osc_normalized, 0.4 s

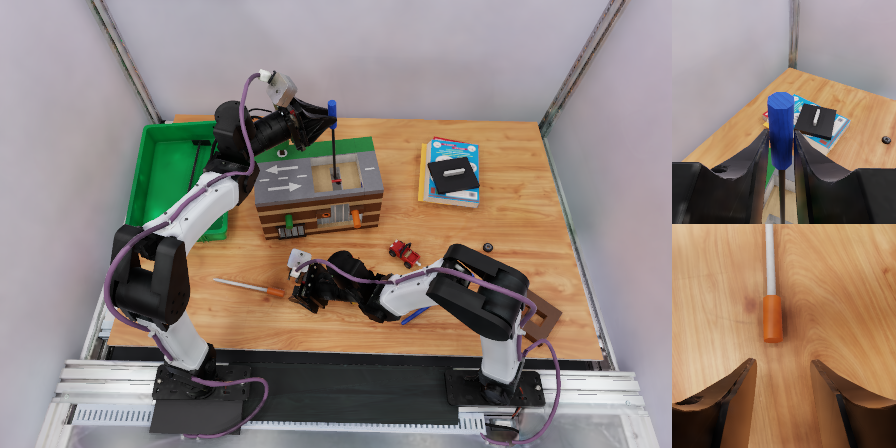R 201 122 39, 22 88 -42, 97 -23 3, 42. L 447 47 343, 50 -86 14, -87 -50 1, 15. Camera -164 19 960, 51 1 -86, 2 -100 0

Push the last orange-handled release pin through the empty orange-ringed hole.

[-0.003, 0.004, 0.004, 0.003, -0.005, -0.006, 0.08, 0.000, 0.000, 0.000, 0.000, 0.000, 0.000, 1.00]
